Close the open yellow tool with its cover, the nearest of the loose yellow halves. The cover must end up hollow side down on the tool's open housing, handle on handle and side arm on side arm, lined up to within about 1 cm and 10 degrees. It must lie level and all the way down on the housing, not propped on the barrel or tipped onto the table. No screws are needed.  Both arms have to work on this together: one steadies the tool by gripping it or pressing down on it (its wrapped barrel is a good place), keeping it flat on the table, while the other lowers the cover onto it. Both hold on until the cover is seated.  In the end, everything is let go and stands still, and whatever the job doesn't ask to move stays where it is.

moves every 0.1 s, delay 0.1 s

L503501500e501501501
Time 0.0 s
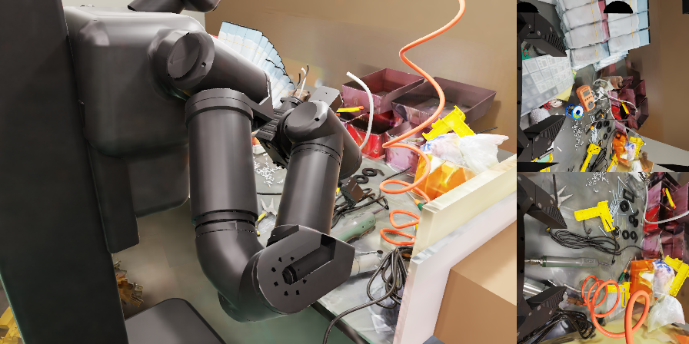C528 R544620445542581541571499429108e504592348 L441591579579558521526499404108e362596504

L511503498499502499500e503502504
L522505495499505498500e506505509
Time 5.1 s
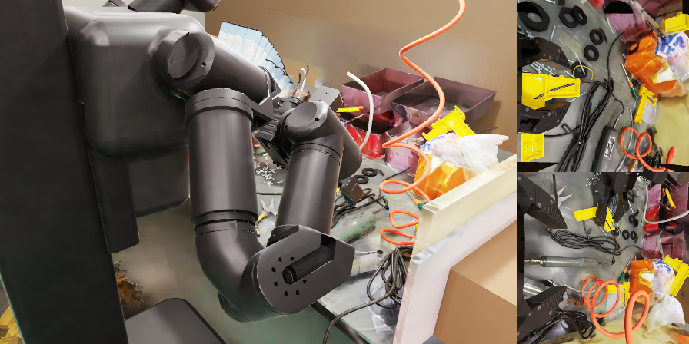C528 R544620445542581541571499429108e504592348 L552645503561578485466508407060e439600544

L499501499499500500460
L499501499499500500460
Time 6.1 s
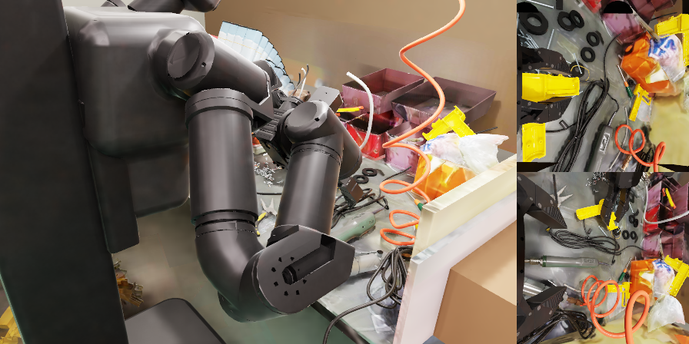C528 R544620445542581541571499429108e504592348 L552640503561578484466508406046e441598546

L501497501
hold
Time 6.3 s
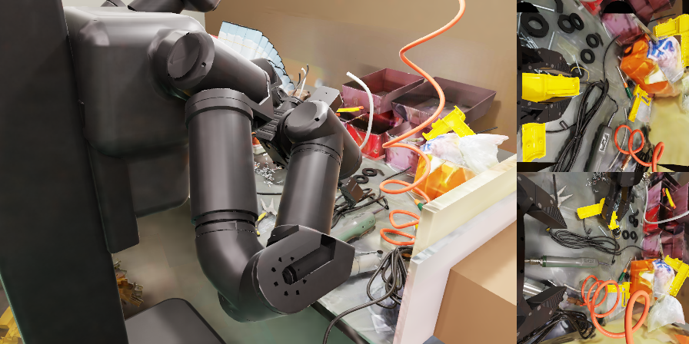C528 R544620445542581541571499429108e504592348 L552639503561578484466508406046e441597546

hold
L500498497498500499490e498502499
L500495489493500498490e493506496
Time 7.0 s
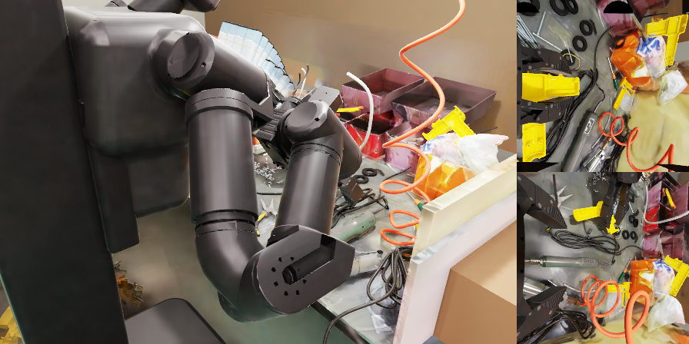C528 R544620445542581541571499429108e504592348 L552633494567566468466489407046e434603542

L490465489473496486490e453520479
L485461500474495484490e448517477
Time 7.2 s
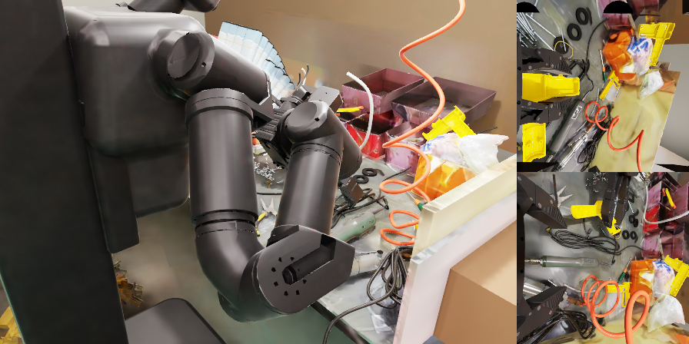C528 R544620445542581541571499429108e504592348 L551626490574552457465474410046e425607539

L479458511476494483490e445512476
L472458521480493483490e444507475
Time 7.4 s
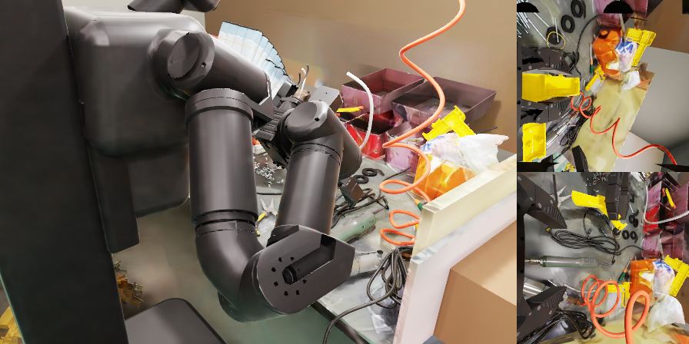C528 R544620445542581541571499429108e504592348 L548616490581533451464462415046e415610534

L465459527484493482490e444501475
L460461529489494482490e445496476
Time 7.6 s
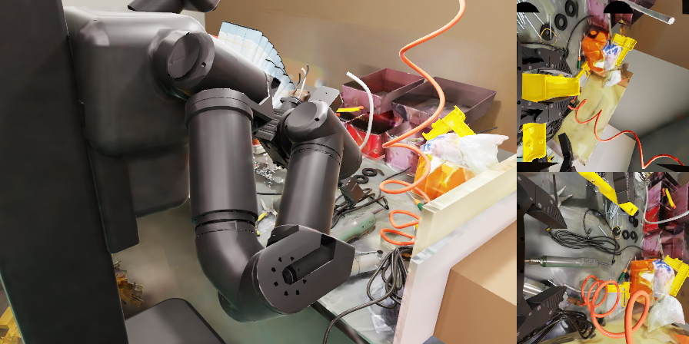C528 R544620445542581541571499429108e504592348 L542606495586515451462456419046e403611529

L456467528493495484490e449491478
L456469525496495485490e454487481
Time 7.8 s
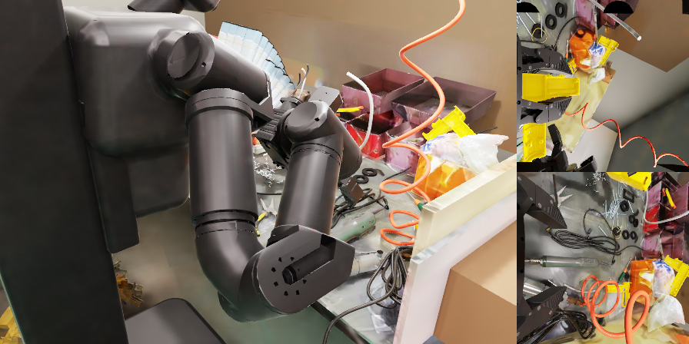C528 R544620445542581541571499429108e504592348 L534598500589499454459455421046e393610525

L459474519498496487490e461486484
L465480512500497490490e469486487
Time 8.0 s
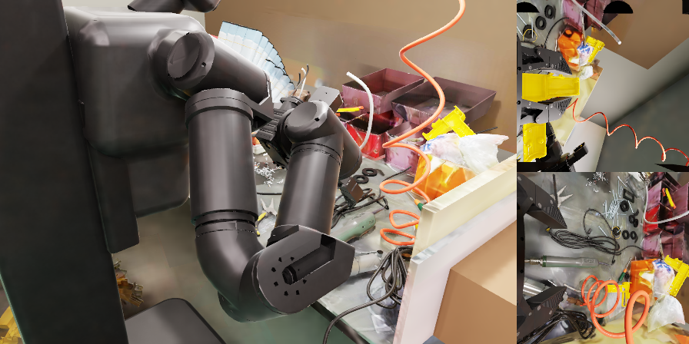C528 R544620445542581541571499429108e504592348 L525591505589488457456458421046e384608521

L473486508501498493490e477488491
L483492504501499496490e486492495
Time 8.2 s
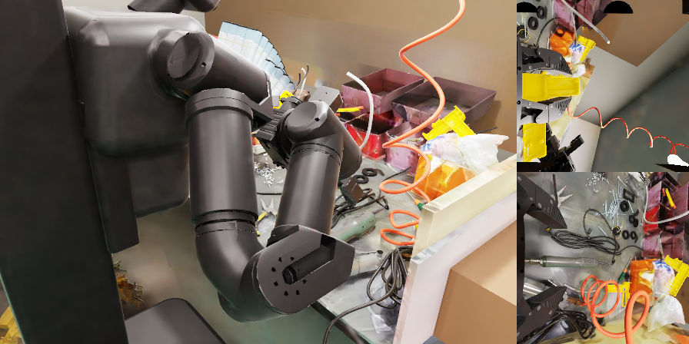C528 R544620445542581541571499429108e504592348 L520587507589483459455460420046e379606519

L493498502e494496498
L498500500
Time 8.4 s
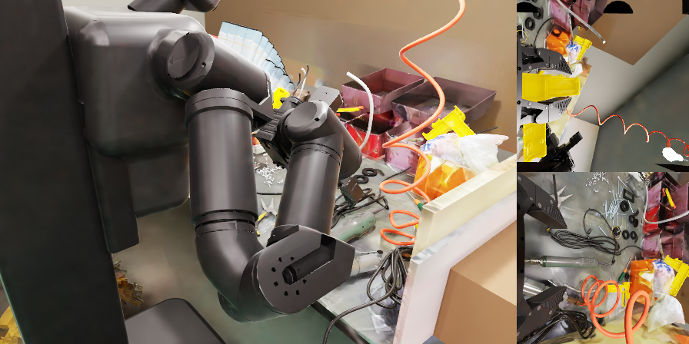C528 R544620445542581541571499429108e504592348 L516585508589480459455463419046e376604518

hold
hold
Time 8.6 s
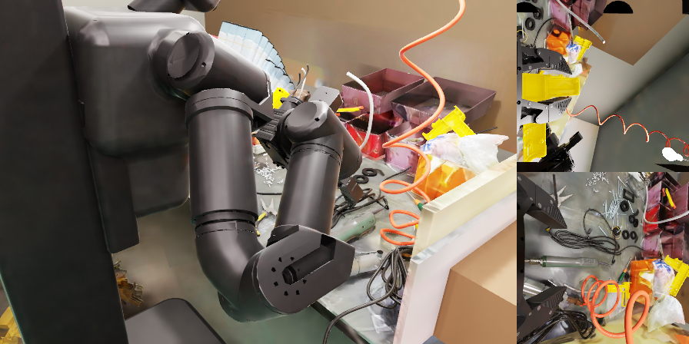C528 R544620445542581541571499429108e504592348 L516585508589480459455463419046e376604518

hold
R493504505502499505500e499502501
R472515518506497517500e495506505
R445522535513496534500e490512509
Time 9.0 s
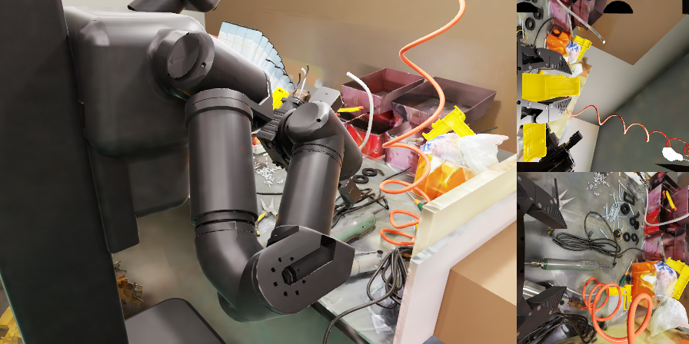C528 R543620446540581542571502430108e504592348 L516585508589480459455463419046e376604518

R422516551520496548500e486517514
R413496560525497557500e483520518
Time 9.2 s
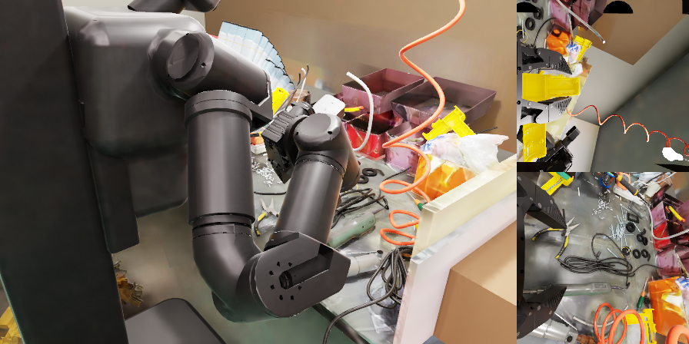C528 R527625456510583555568534436108e501595351 L516585508589480459455463419046e376604518

R417470564528499563500e482522522
R437449561529502564500e481522525
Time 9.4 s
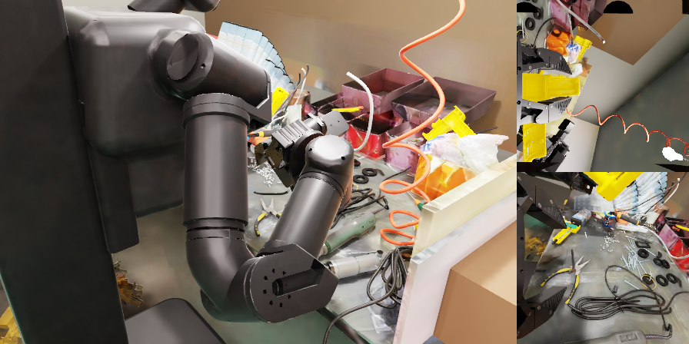C528 R513624466483573566554563444108e498598353 L516585508589480459455463419046e376604518

R464438555528505562500e481520525
R491441546524508558500e483517524
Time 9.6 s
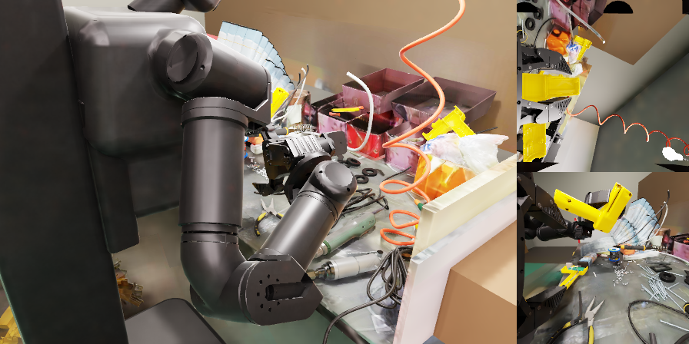C528 R497609482453531582505594467108e494603359 L516585508589480459455463419046e376604518

R510455536518509550500e485514522
R516472525512507537500e488510517
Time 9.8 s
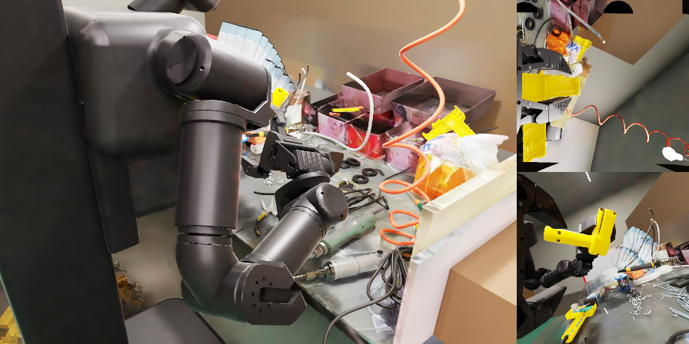C528 R497596490452497588464592484108e490606364 L516585508589480459455463419046e376604518

R512486515507504522500e494506511
R505496506502502509500e498503505
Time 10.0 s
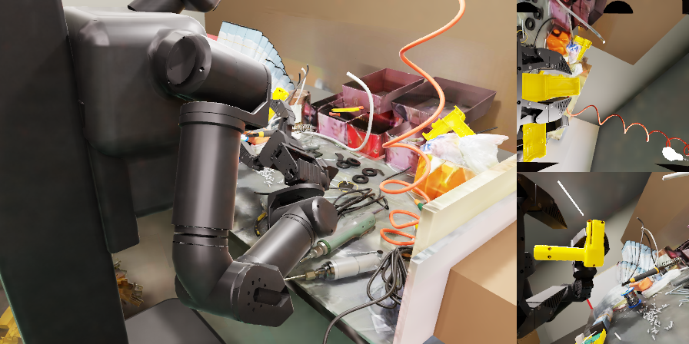C528 R500592494458482589446584492108e488608367 L516585508589480459455463419046e376604518

R501500502
hold
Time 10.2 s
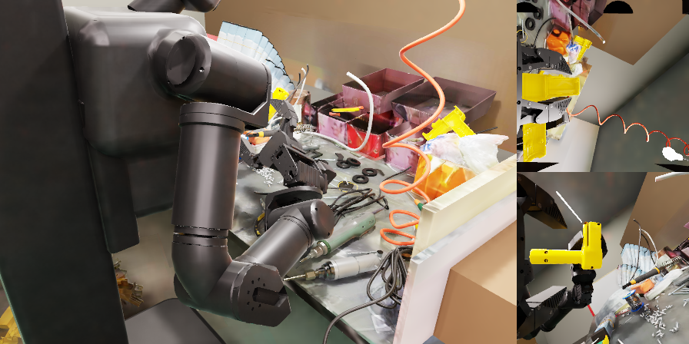C528 R501591496461477589440580494108e488609368 L516585508589480459455463419046e376604518

hold
hold
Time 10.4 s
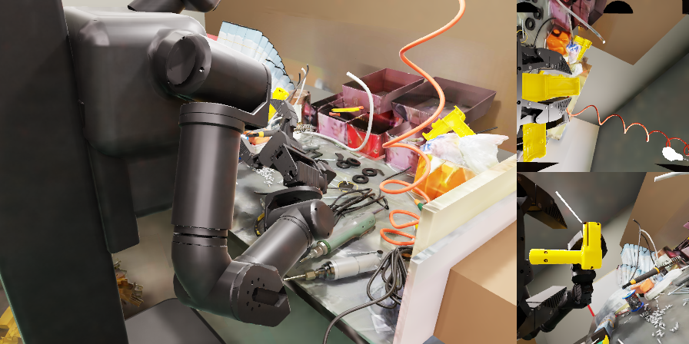C528 R501591496461477589440580494108e488609368 L516585508589480459455463419046e376604518

R500499501501499499460
R500499502500499499460
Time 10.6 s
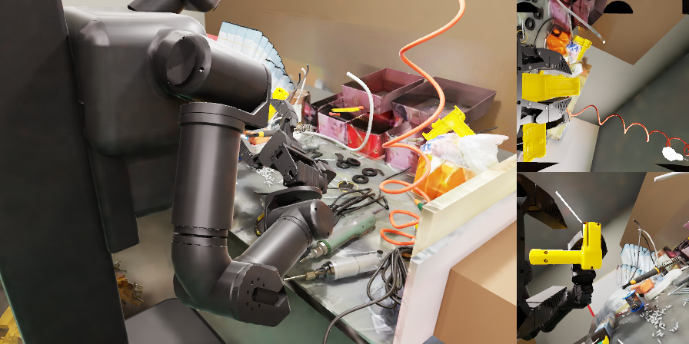C528 R501591496461477589440580494106e488609368 L516585508589480459455463419046e376604518

R500499502500500499460
R499499502500500499462
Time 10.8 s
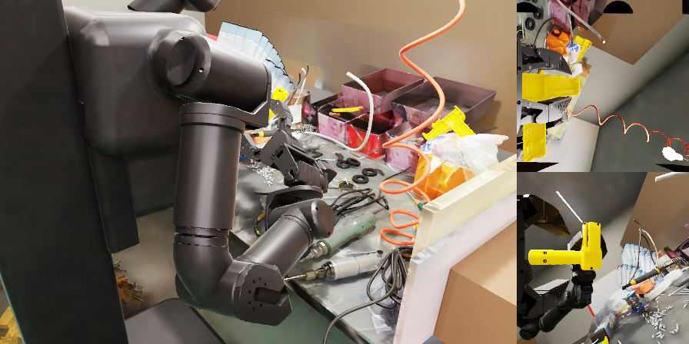C528 R501591496461477589440580494080e488609368 L516585508589480459455463419046e376604518

R499499502500499499478e508499498
R500498502500499500460e508499498
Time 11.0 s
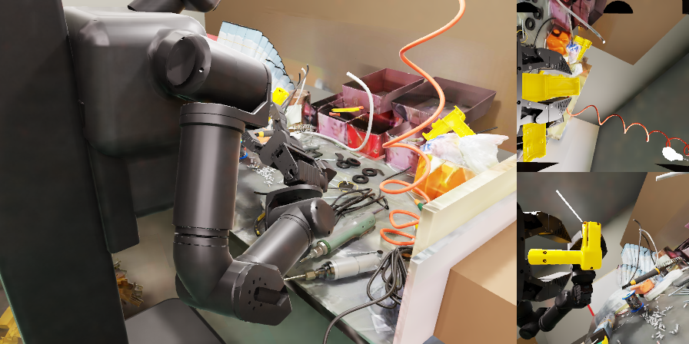C528 R501591497461477589440580494059e489609368 L516585508589480459455463419046e376604518

R500499500500500500460
R499499500500500500460
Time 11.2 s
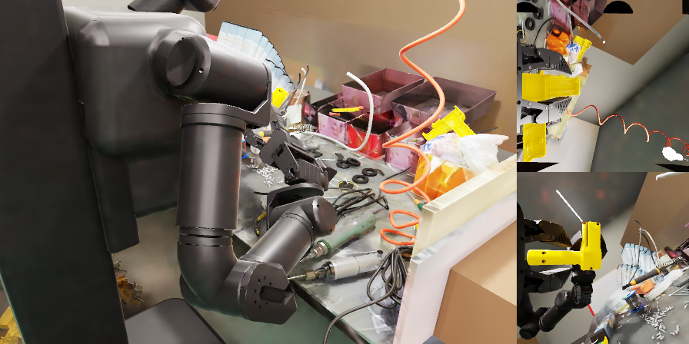C528 R501591497460477589440580494045e490609368 L516585508589480459455463419046e376604518

R500500500500500500472
R500500500500500500471
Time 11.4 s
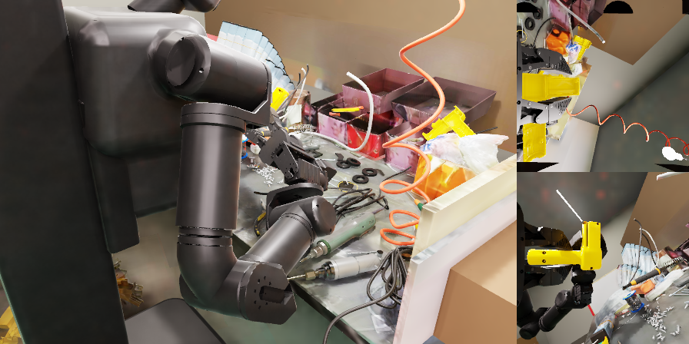C528 R501590497460477589441580494030e490609368 L516585508589480459454463419046e376604518

R500500500500500500471
L500500500500500500540
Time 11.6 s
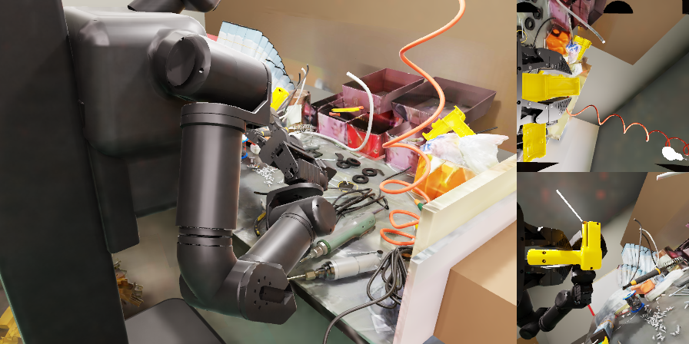C528 R501590497460477589441580494030e490609368 L516585508589480459454463419046e376604518

L500500500500500500540
L500500500500500500540
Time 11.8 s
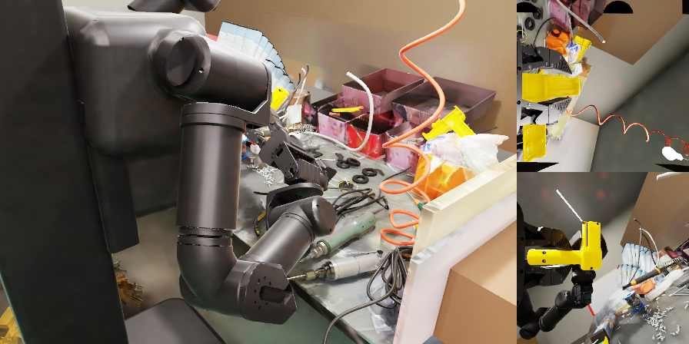C528 R501590497460477589441580494030e490609368 L516585508589480459454463419049e376604518

L500500500500500500540
L500500500500500500528
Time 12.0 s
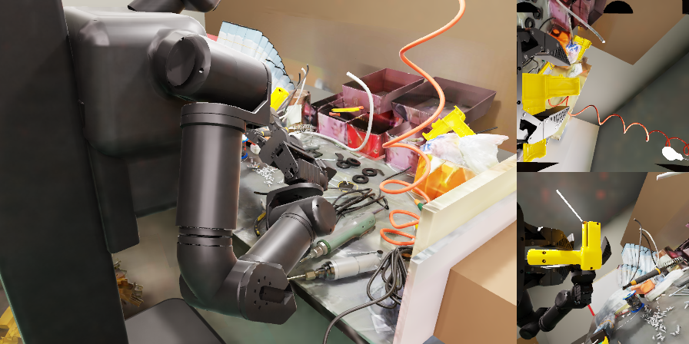C528 R501590497460477589441580494030e490609368 L516585508589480459454463419086e376604518

L500500500500500500517
L500500500500500500507
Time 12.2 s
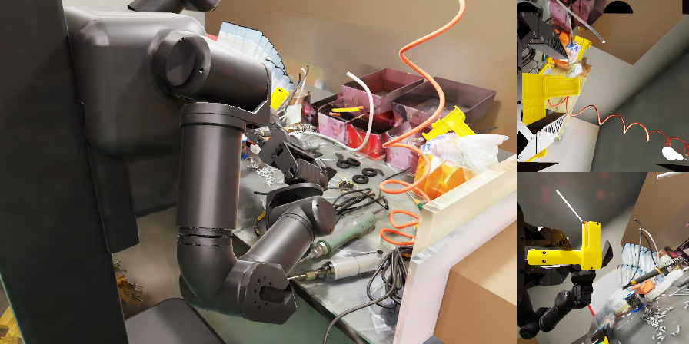C528 R501590497460477589441580494030e490609368 L516585508589480459455463419104e376604518

hold
hold
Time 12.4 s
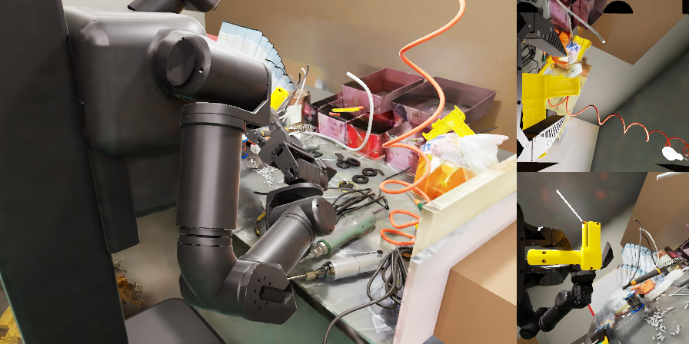C528 R501590497460477589441580494030e490609368 L516585508589480459455463419109e376604518

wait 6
L495504504505501501500e496495506
L482515512520503501500e486481520
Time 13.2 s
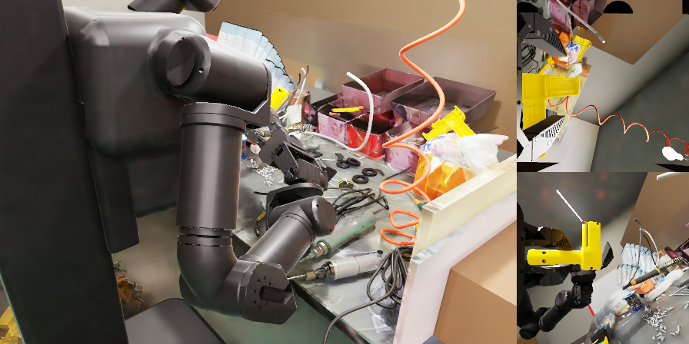C528 R501590497460477589441580494030e490609368 L515586509589481459454464419109e375603519

L466526519537507502500e478464535
L456533522547514503500e477451543
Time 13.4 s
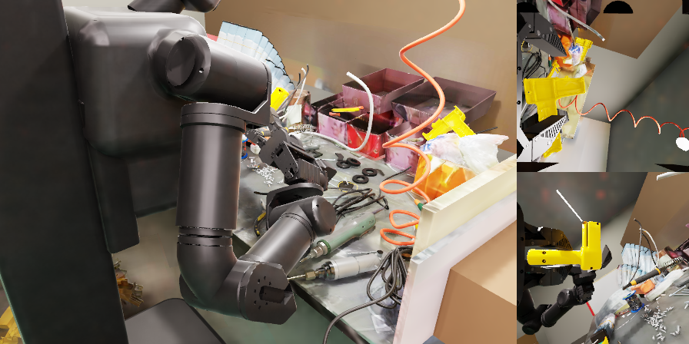C528 R501590497460477589441580494030e490609368 L510589511587490452451480415109e372598524

L454534520548519505500e485447545
L460530517541519506500e493453538
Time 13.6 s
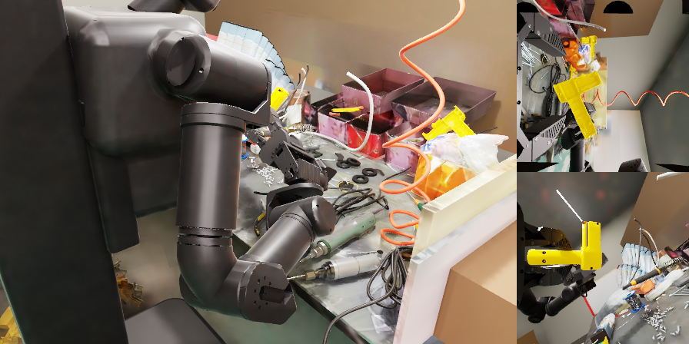C528 R501590497460477589441580494030e490609368 L500597514580511441440509420109e368588532

L474518511526514505500e498469524
L490507506510506502500e500488510
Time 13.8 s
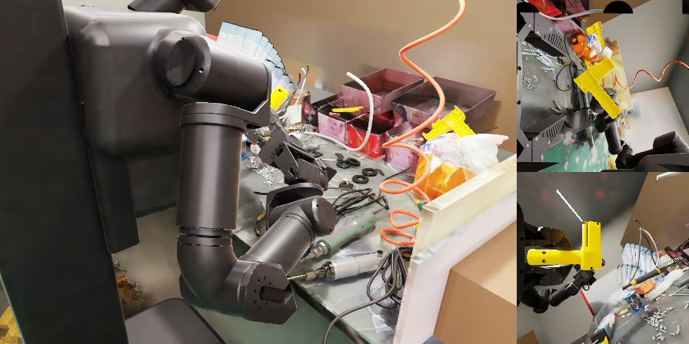C528 R501590497460477589441580494030e490609368 L493602517571530437430526433109e367580539

L498501502
hold
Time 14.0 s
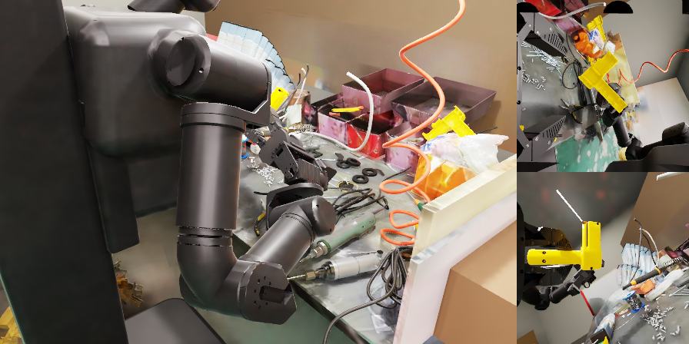C528 R501590497460477589441580494030e490609368 L492603518569534436428529437109e367577541

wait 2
L493515504503501505500e500494504
L474550516510506516500e501480514
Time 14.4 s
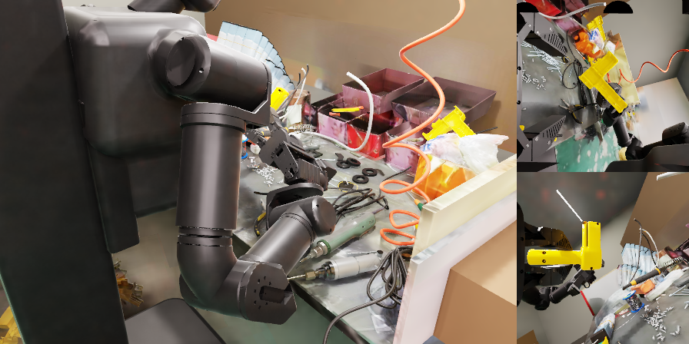C528 R501590497460477589441580494030e490609368 L492603518569535436428529437109e367577541

L449582531517511528500e505466525
L431589542520514534500e511460529
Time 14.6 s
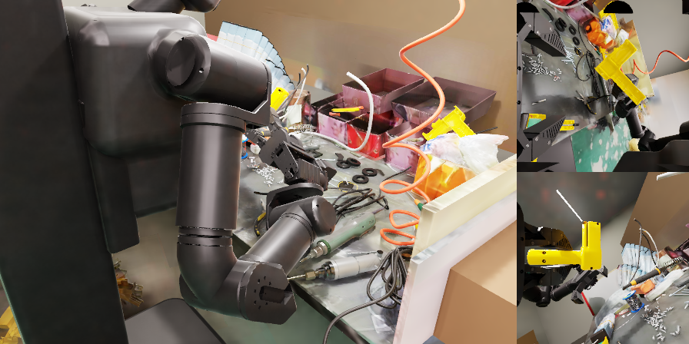C528 R501590497460477589441580494030e490609368 L484617522558552437419523445109e367572545

L431573543517513532500e515465527
L452544531511509521500e513478518
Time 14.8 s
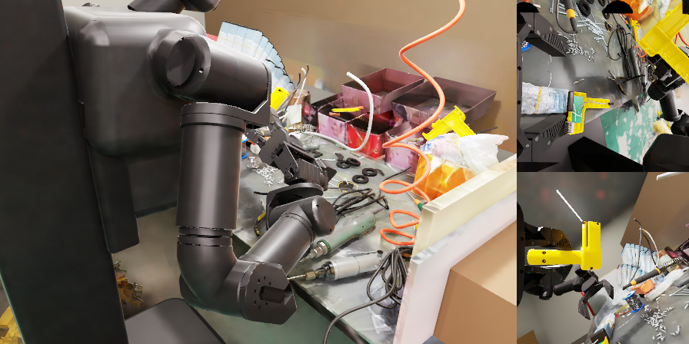C528 R501590497460477589441580494030e490609368 L473631529541568440412513455109e369565550

L480517513504504509500e506491507
L496503502
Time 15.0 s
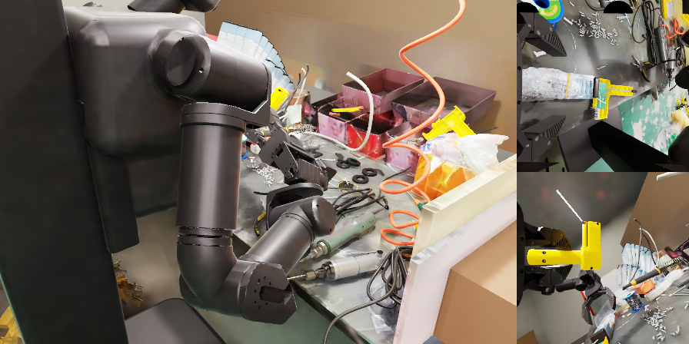C528 R501590497460477589441580494030e490609368 L462642536524579444408501462109e372560554

hold
hold
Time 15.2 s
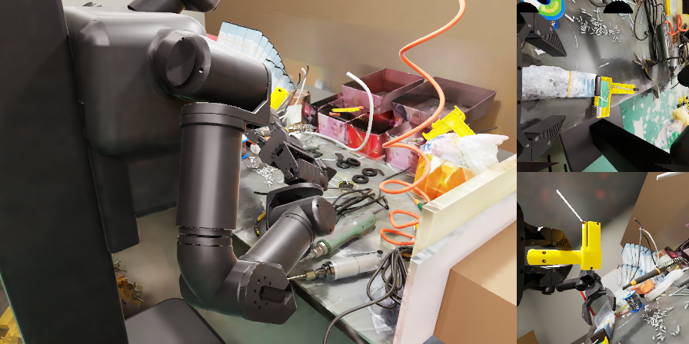C528 R501590497460477589441580494030e490609368 L461643536522580444407499463109e373560555

hold
L501501501500500500472
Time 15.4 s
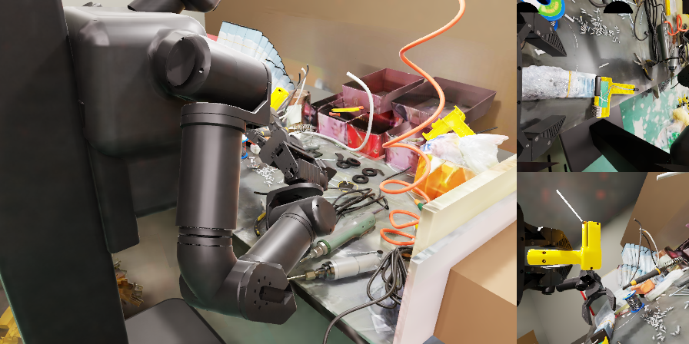C528 R501590497460477589441580494030e490609368 L461642536522580444407499463109e373560555

L501502501500501500472
L501503501501501499476
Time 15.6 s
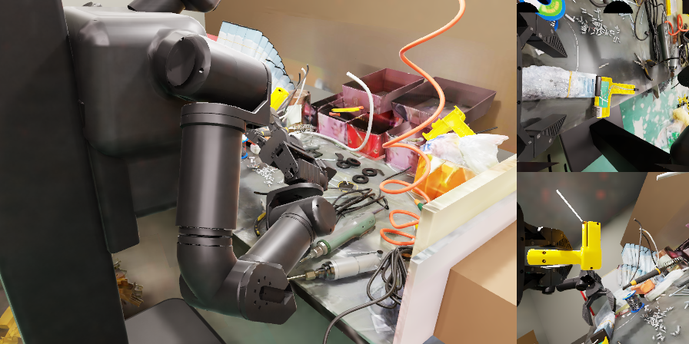C528 R501590497460477589441580494030e490609368 L461643537522580444407499463099e373560555

L501503501501501499488
L502502501500502500500
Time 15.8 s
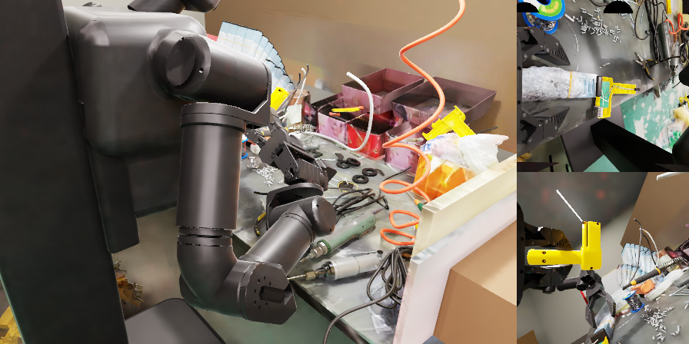C528 R501590497460477589441580494030e490609368 L461643537522580444407500464082e374559556

L502502501
L501502502
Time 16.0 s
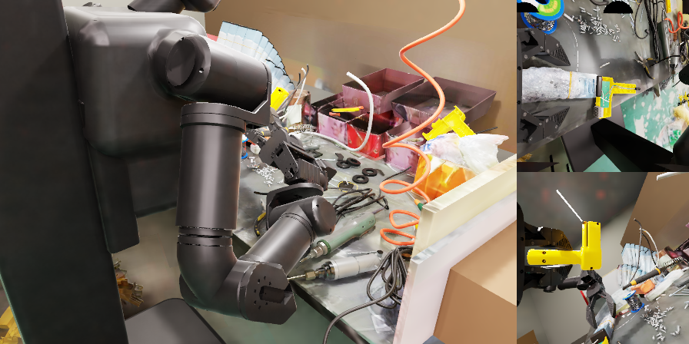C528 R501590497460477589441580494030e490609368 L461644537521580444406500465081e375558557

L501503500500501500500
L502502501500502499500
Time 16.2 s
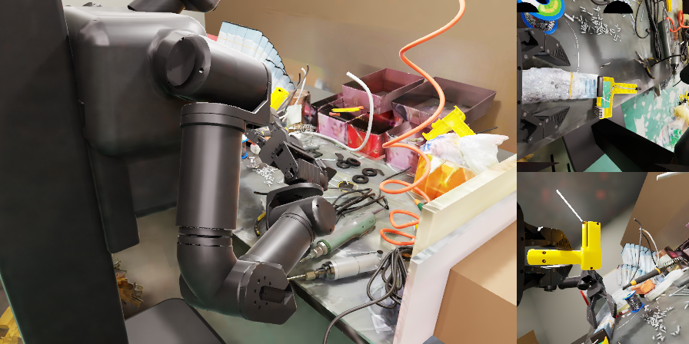C528 R501590497460477589441580494030e490609368 L461644537520580444406499465081e376557558

L501502501
L500502501500501500460
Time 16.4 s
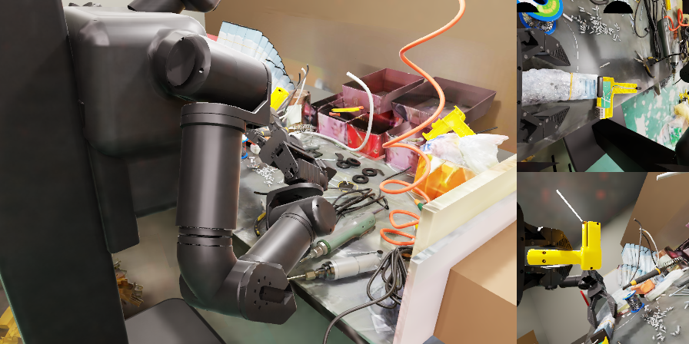C528 R501590497460477589441580494030e490609368 L462644537520580444406500467081e378556559

L500500500500500500460
L500500500500500500460
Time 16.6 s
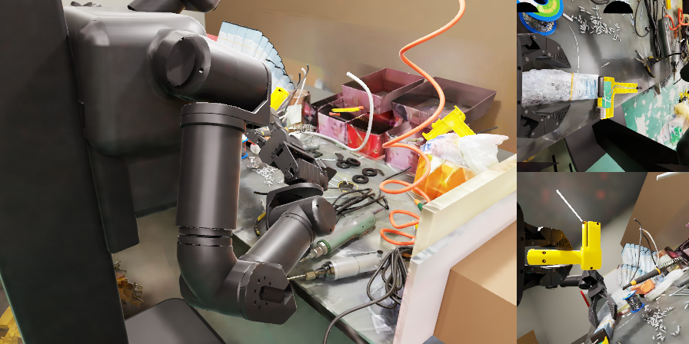C528 R501590497460477589441580494030e490609368 L462645537520580443406500467073e379555560

L501500500500500500460
L501500499500500500460
